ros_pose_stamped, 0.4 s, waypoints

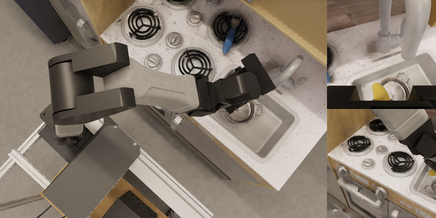R 370 -258 121, 70 -25 -67, -34 -94 -1, 24. Camera 96 -237 884, 14 13 -98, 67 -74 0
pose: {position: {x: 0.3700, y: -0.2579, z: 0.1211}, orientation: {x: 0.901, y: -0.161, z: 0.398, w: 0.068}}
gripper: {position: 0.0235}

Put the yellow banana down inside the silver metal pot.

pose: {position: {x: 0.3674, y: -0.2905, z: 0.1157}, orientation: {x: 0.901, y: -0.146, z: 0.405, w: 0.056}}
gripper: {position: 0.0000}
